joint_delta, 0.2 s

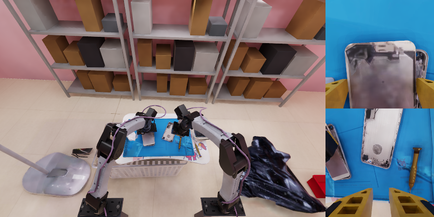R joints 28 109 87 -49 -8 40, 371 -86 118, 21 27 -94, -15 -94 -31, 19. L joints -28 130 97 -41 -12 -37, 452 109 21, 33 5 -94, 19 -98 1, 79. Camera -103 13 897, 66 -2 -75, -1 -100 2

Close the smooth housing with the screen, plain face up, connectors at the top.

R500500500500500500499 L500500500500500500492
